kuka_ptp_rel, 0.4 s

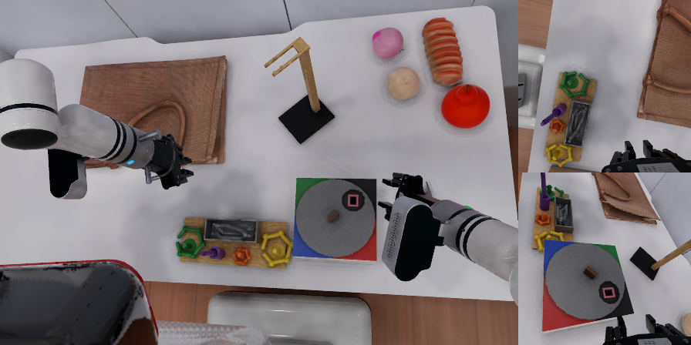R joints 5 51 -142 -107 -81 -11 96, 281 -263 126, 43 44 -79, 90 -17 39, 32. L joints -68 -80 137 95 -77 -78 -176, 318 87 182, 7 -12 -99, 97 23 4, 17. Camera 134 -204 831, 25 23 -94, 5 -97 -22

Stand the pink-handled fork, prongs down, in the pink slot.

R: PTP_REL {A1 -21.52, A2 18.64, A3 21.92, A4 10.16, A5 16.58, A6 -13.25, A7 -26.51}
R: GRIP(33.5)
